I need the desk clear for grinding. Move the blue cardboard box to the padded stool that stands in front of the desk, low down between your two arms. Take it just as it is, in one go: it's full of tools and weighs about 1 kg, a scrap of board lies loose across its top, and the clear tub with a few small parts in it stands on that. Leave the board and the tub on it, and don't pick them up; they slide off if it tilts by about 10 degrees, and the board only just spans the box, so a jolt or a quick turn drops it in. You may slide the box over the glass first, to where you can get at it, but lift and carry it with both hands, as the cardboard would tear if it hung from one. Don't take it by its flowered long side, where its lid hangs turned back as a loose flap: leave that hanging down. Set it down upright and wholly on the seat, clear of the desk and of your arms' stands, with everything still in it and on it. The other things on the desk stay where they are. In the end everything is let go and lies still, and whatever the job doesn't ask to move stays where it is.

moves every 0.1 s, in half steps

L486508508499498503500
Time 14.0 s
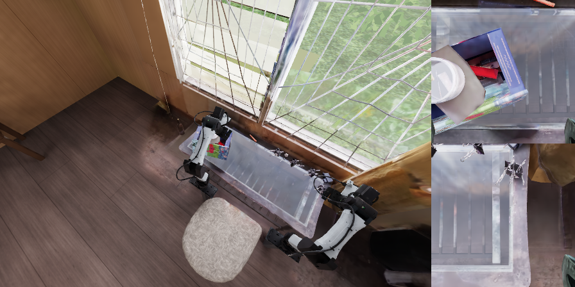C558 R653712301530588537580498440099 L509710405527589537581499442098

L472514516498498505500
L446528530495492507492
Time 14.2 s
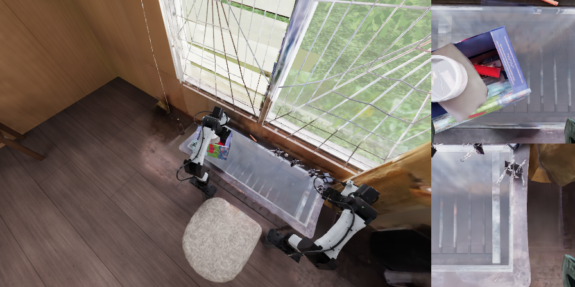C558 R653712301530588537580498440099 L506711406526589537582500443097

L428538543492488511492
L412550552489484513490
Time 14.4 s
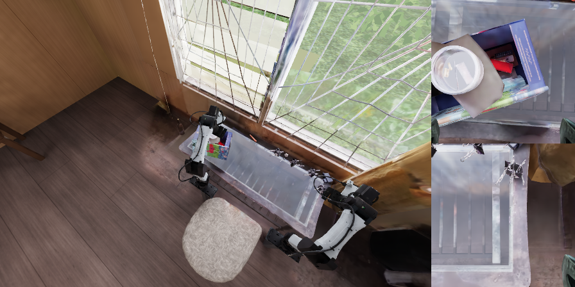C558 R653712301530588537580498440099 L499714410521591536586501449090

L408554556490484515494
L401554560490482515490
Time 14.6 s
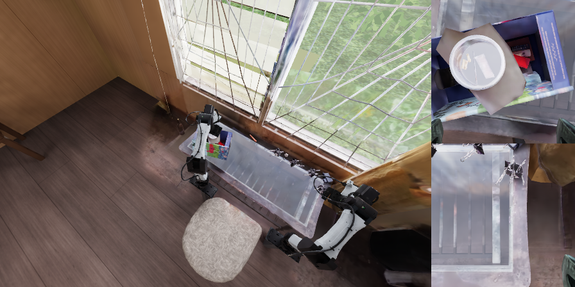C558 R653712301530588537580498440099 L491719414516593533589501454084

L398552560491482517493
L395552562491480517490
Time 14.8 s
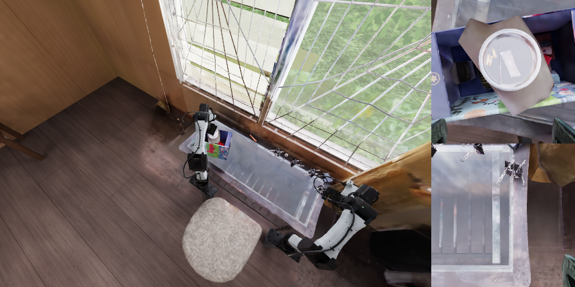C558 R653712301530588537580498440099 L483723418510595531592503460078

L394554560489480518494
L401550556491480517491
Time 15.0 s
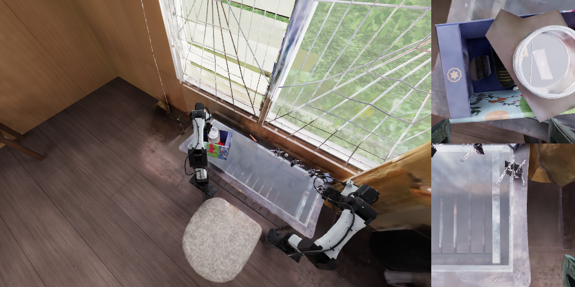C558 R653712301530588537580498440099 L475728422505596527594505466072

L406546553490482515494
L424530545495486512494
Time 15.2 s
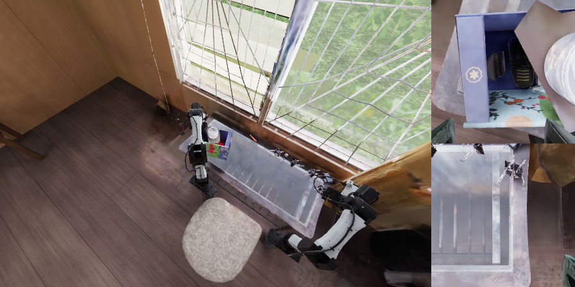C558 R653712301530588537580498440099 L468733426501597523596506471067

L438518537498488508500
L463504523501494506500
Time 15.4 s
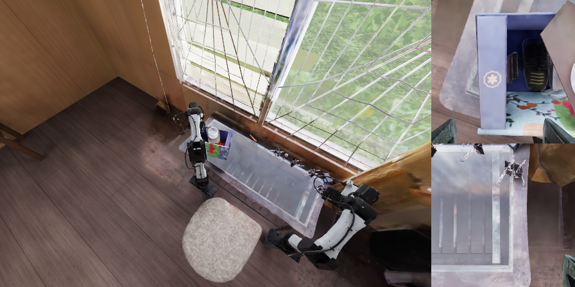C558 R653712301530588537580498440099 L464735428498598521596507474066

L480494514
L489492509
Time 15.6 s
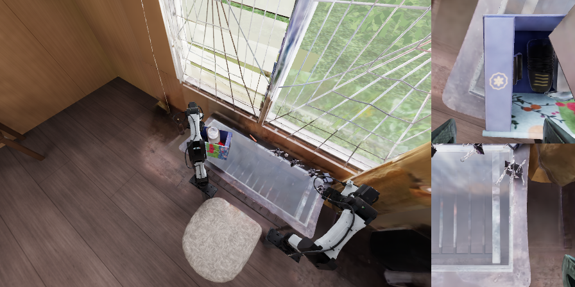C558 R653712301530588537580498440099 L463736429498598521597508475066

L492492507
L492492507
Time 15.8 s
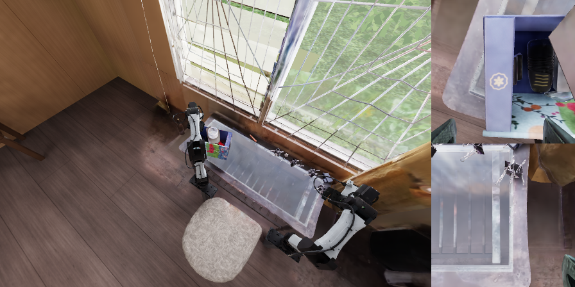C558 R653712301530588537580498440099 L463735429498598522597508475066

L492492507
L494494506
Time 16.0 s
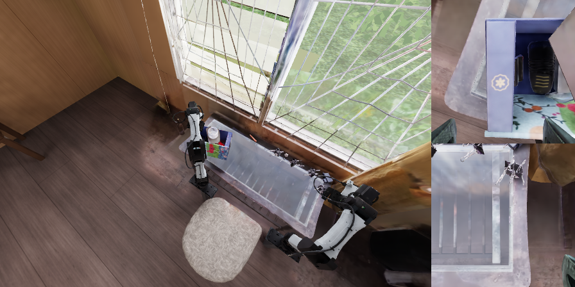C558 R653712301530588537580498440099 L463734429497597523596508475066

L495498503
L496502500
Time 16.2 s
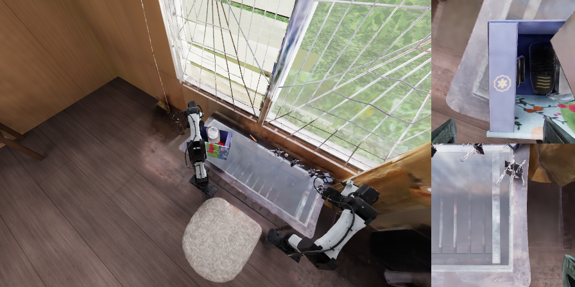C558 R653712301530588537580498440099 L462734430497597523596509475066

hold
hold
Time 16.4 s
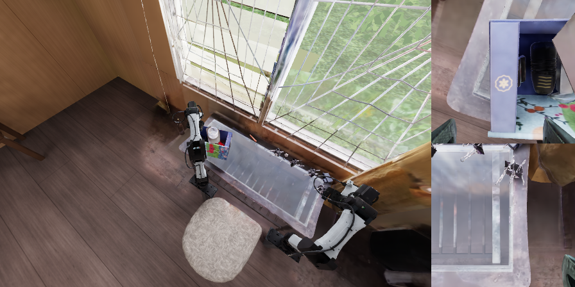C558 R653712301530588537580498440099 L462735430497597523596509475066

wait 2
L502508499497500499500
L499514498495500498500
L499534498487500498500
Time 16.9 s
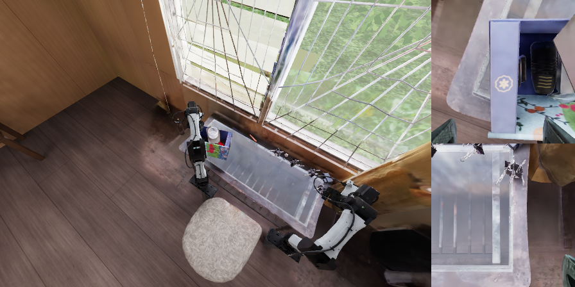C558 R653712301530588537580498440099 L462735430497598522596508475066

L497552499480500497500
L498572501473500497500
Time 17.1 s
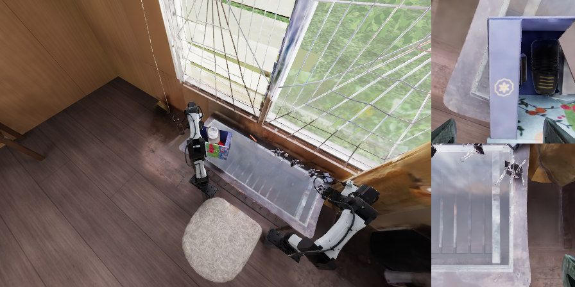C558 R653712301530588537580498440099 L461739431498598517596507474066

L500578500470500496500
L501566497475500496500
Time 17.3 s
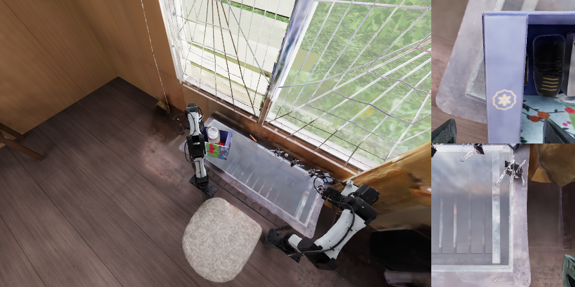C558 R653712301530588537580498440099 L461746432499600510596504474066

L503554496480500497500
L503540496485500497500
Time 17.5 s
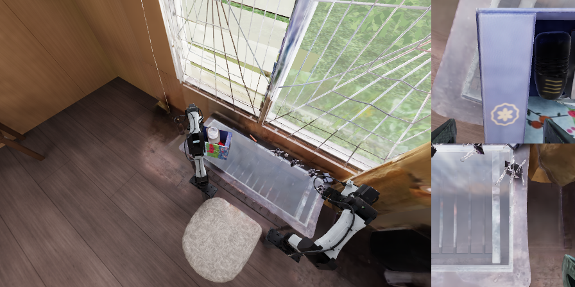C558 R653712301530588537580498440099 L461750432499600505596502474066

L503536498487500498500
L503534498490502499500
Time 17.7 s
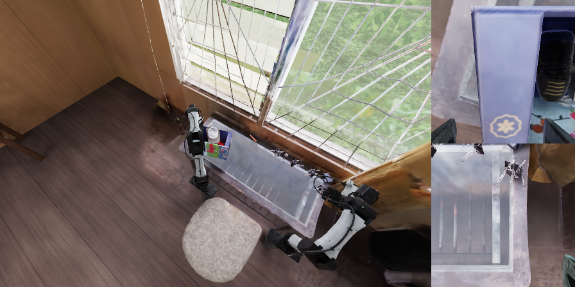C558 R653712301530588537580498440099 L461753432500600502596501474066

L503522498493500499500
L505520497496500500493
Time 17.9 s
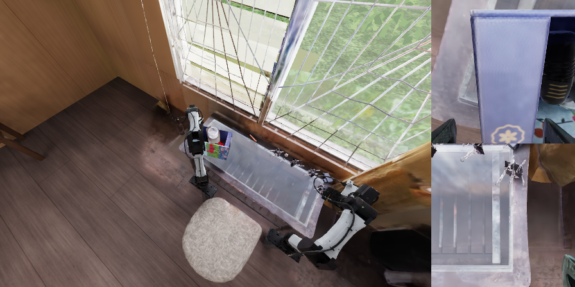C558 R653712301530588537580498440099 L461754433500600502596501474064

L504522495495500498493
L506526494
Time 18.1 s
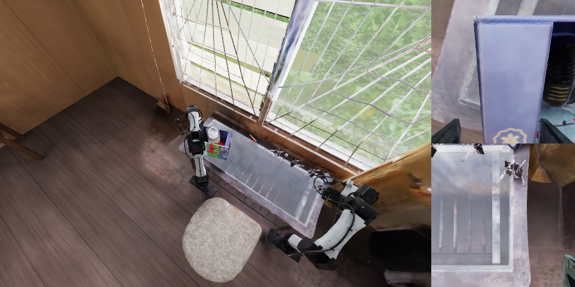C558 R653712301530588537580498440099 L461754433499600502596501474059

L507528492
L508528489492500498492
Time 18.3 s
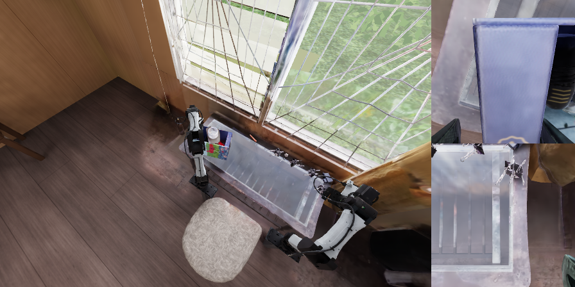C558 R653712301530588537580498440099 L461756433500600502596501474057

L508528486492502498492
L508524486493502499491
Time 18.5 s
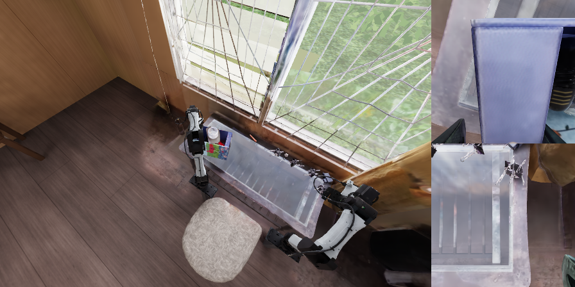C558 R653712301530588537580498440099 L461757433500600502596501474051

L507520484493500499495
L508514486495500498500
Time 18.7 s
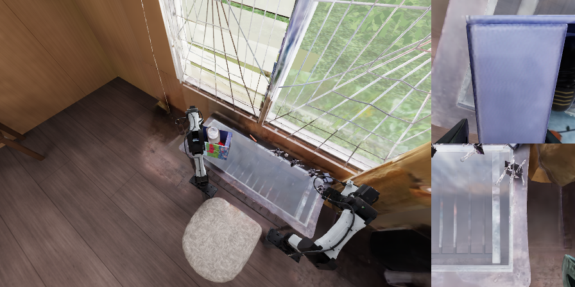C558 R653712301530588537580498440099 L461757433500600501596501474047

L509512488
L508512486495500498500
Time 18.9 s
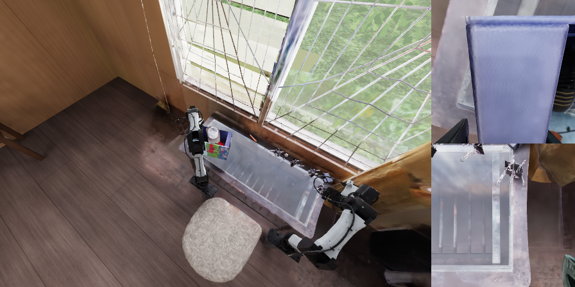C558 R653712301530588537580498440099 L461758433500600501596501474047

L508510486495500498500
L508508489495500498460
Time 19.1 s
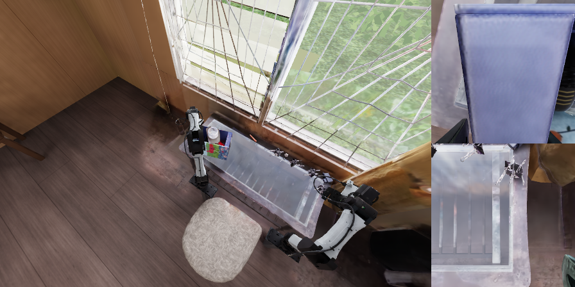C558 R653712301530588537580498440099 L461759432500600500596500473040

L505502493497500499460
L499500498498500501469
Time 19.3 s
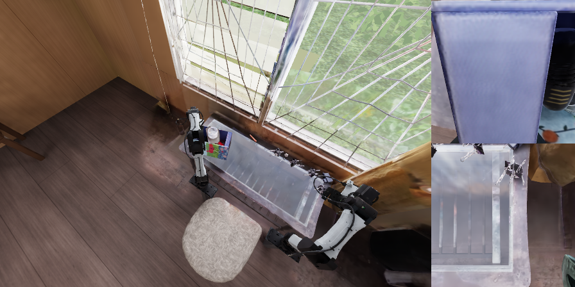C558 R653712301530588537580498440099 L462759432499600499596500473032

L501500497499500498469
L501500497499500498469
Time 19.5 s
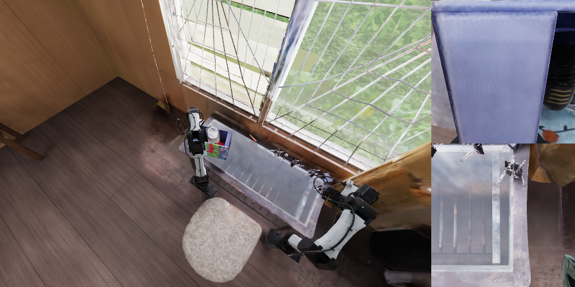C558 R653712301530588537580498440099 L462759432499600499596500473032

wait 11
L503500501
L506500499500502500490
L512500493
L519502489500506500490
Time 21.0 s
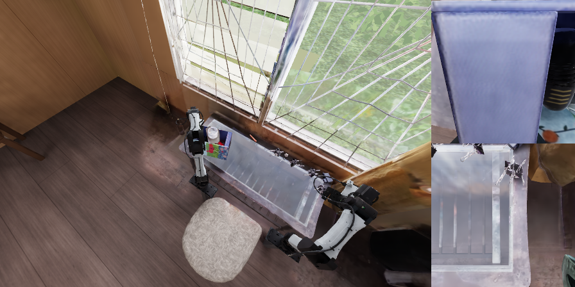C558 R653712301530588537580498440099 L462759432499600500596501473032

L530502483500508500490
L539502476500512500490
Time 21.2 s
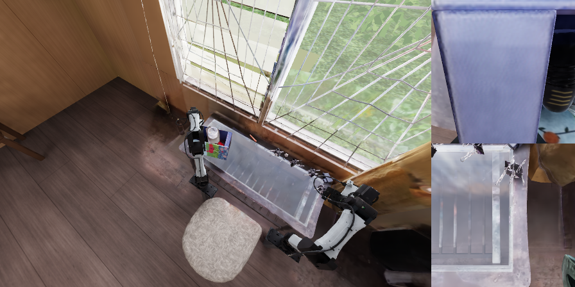C558 R653712301530588537580498440099 L461759432498600502596502473032

L545502470497514499490
L556502461494516497490
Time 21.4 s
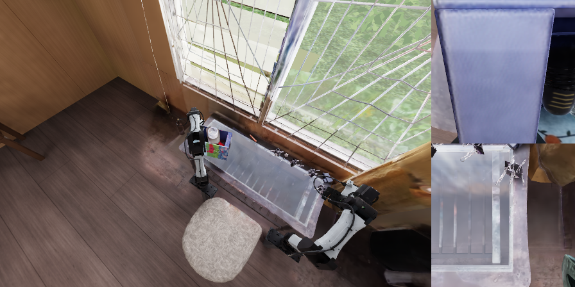C558 R653712301530588537580498440099 L462759432497600504596504473031

L562502456491518496490
L567500451488520495490
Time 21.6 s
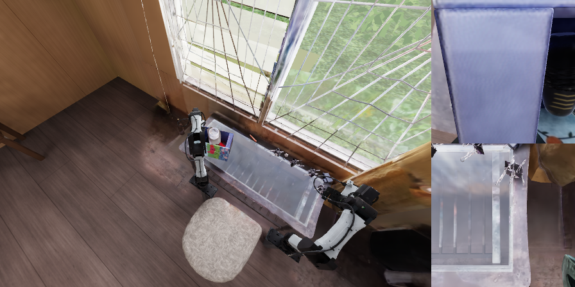C558 R653712301530588537580498440099 L465759431496600505595505470031

L567500448487520493490
L568500446486518492490
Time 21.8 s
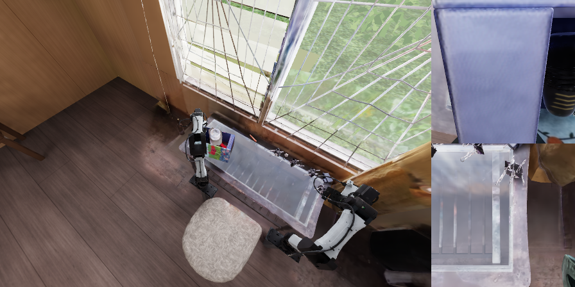C558 R653712301530588537580498440099 L467759430495600506594506467031

L565498445486516492490
L563498444486516492490
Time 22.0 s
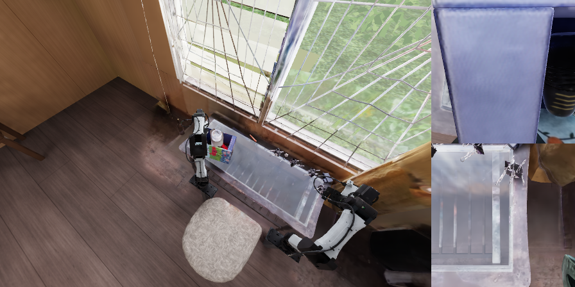C558 R653712301530588537580498440099 L470759428495600506593506464031

L554498449486514492490
L547496453486512492490
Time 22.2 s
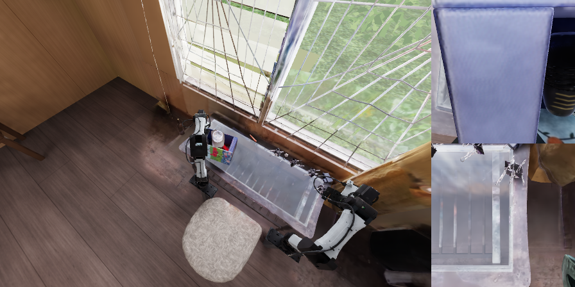C558 R653712301530588537580498440099 L472759427495600506593506463031

L538496458486510492490
L535496460486508492490
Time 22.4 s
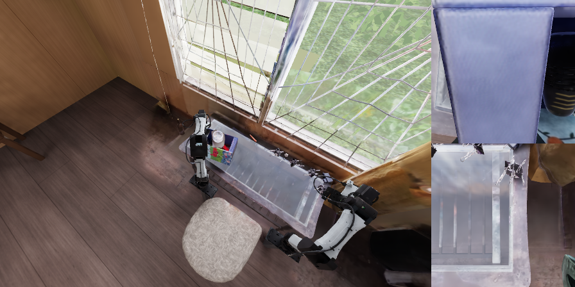C558 R653712301530588537580498440099 L472759427495600506592506462031

L535496460486508492490
L535496460486508492490
L535496460486508492490
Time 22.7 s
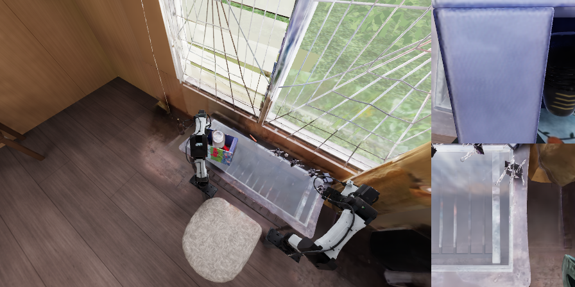C558 R653712301530588537580498440099 L473759427495600505592506461031

L531496462486506492490
L523496467486504492490
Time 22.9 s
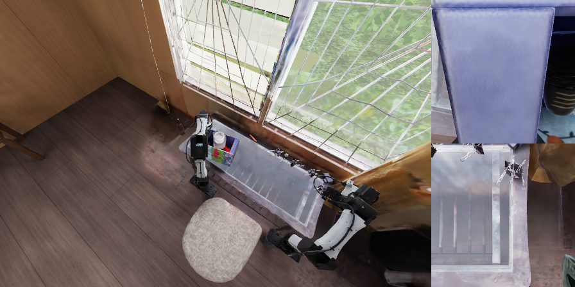C558 R653712301530588537580498440099 L475759426495600504591506459031

L514496472489502492490
L511496475489500492490
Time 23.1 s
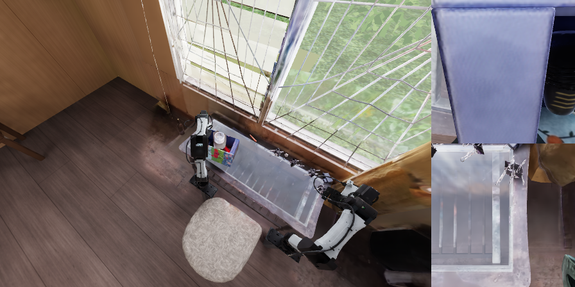C558 R653712301530588537580498440099 L475759425495600504591506459031

L510496476489500492490
L510496476491500492490
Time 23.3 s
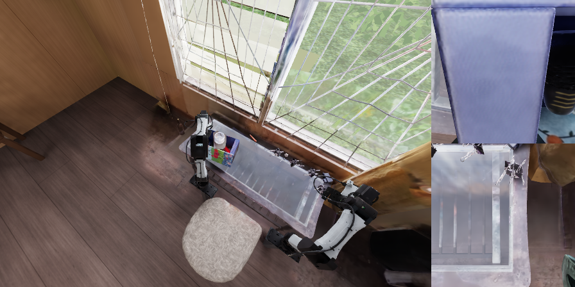C558 R653712301530588537580498440099 L476759424496600503591505459031

L509498479492500493490
L508498486494500494490
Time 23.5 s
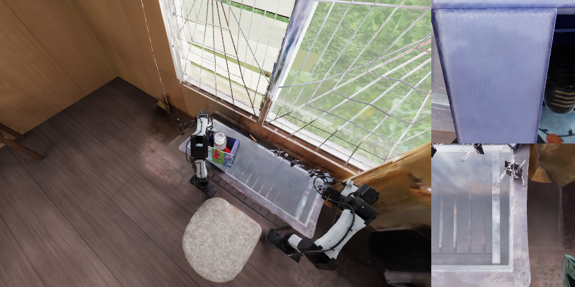C558 R653712301530588537580498440099 L476759422497600500591503459031

L504498495
hold
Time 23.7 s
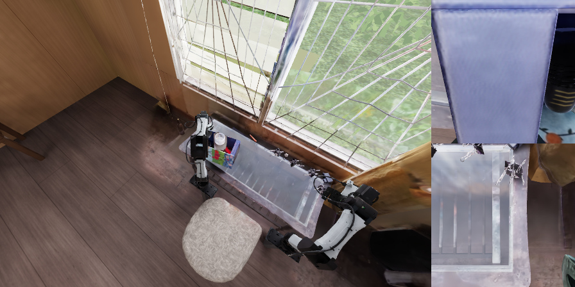C558 R653712301530588537580498440099 L477759421498600498591501458031

L500500509
L498500513
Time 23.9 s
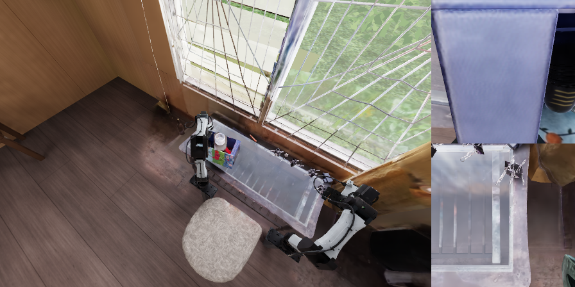C558 R653712301530588537580498440099 L477759421499600498591500458031

L498500513
L498500513
L498500513
L498500513
L498500513
L498500513
R491502505497490495500 L501500511
R484502512496480489500 L503502510
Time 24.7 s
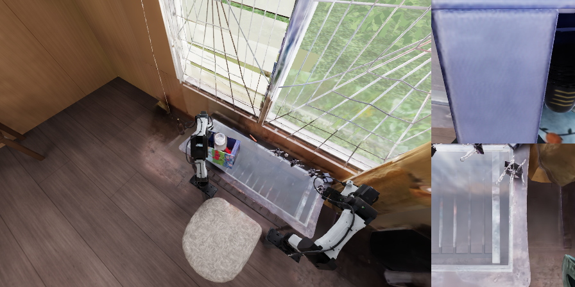C558 R653713301529588536581497441099 L477759421499600498591500458031

R465506520493466483500 L512502505505502502490
R450506526492454477500 L519502501505504502490
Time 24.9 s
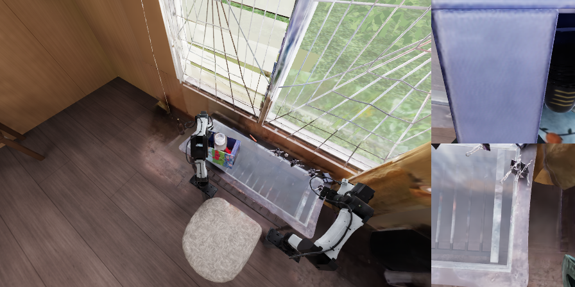C558 R650714303528589537586494449099 L477759421499600498591500459031

R439504530491446473495 L529502495504508500490
R434504530492442470495 L537502488504510500490
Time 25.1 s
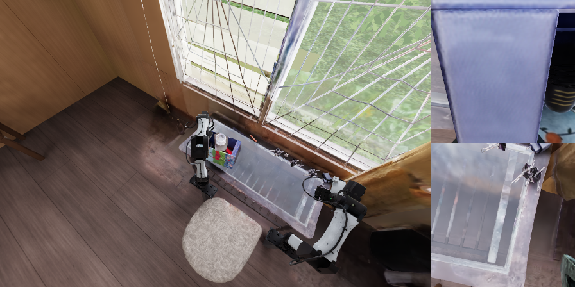C558 R644715306527588539592488463096 L479759420499600498590500457031

R434506533491440468495 L541502484503512501490
R435508535490438469500 L542500481503512501490
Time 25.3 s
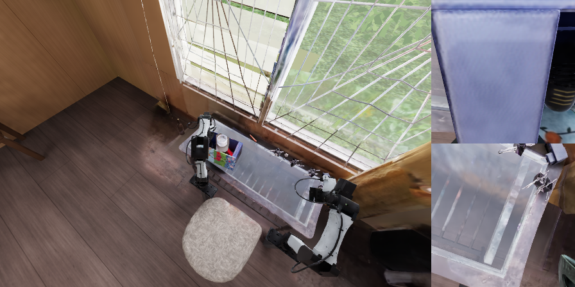C558 R637717309526587541596481479093 L482759419499600499589501454031

R435508535490438469500 L541500479503512501490
R436510536491438471500 L540500477502510499490
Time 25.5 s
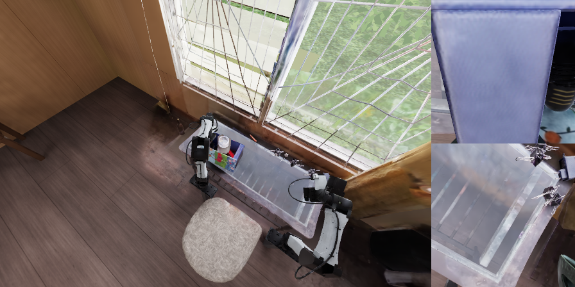C558 R631718312524587543597475497093 L485759418498600499587501451031

R435510535492440470495 L540500477502510499490
R434510533492438470495 L541498479502510499490
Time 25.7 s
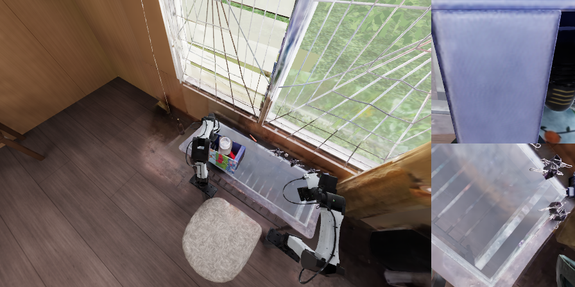C558 R625720315522587544594469514089 L488759416498600499586501448032

R432508534492438470495 L543500478502508499490
R433508536492438470500 L543500478503508498490
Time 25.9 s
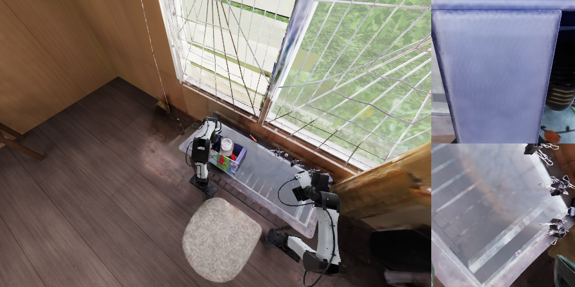C558 R619720317520586546588464531087 L491759414498600499584501446032

R434512537491438471500 L541498479503508498490
R435518539489438472500 L542498481503508498490
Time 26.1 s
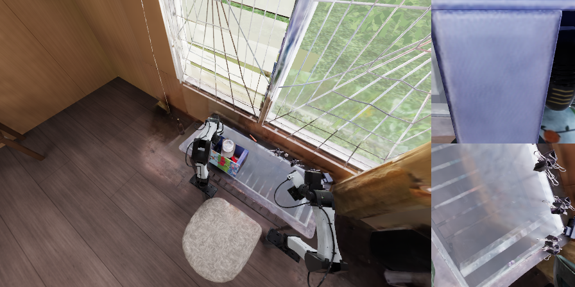C558 R613721320517586547579459546086 L494759412497600499583501444032

R433520540489438472495 L543498483503508498490
R430518539491436471495 L545498482503508498490
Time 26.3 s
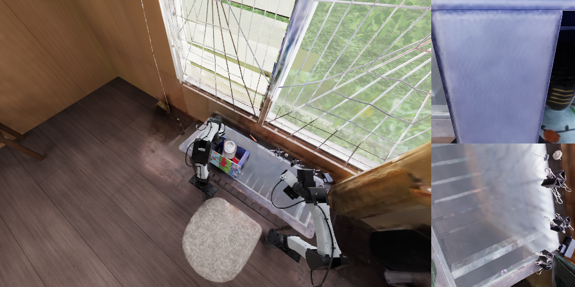C558 R607723323514587547568457560083 L497759411497600498581502442032

R430514539491436471495 L544498480503510496490
R429512540491436471500 L544498480503510496490
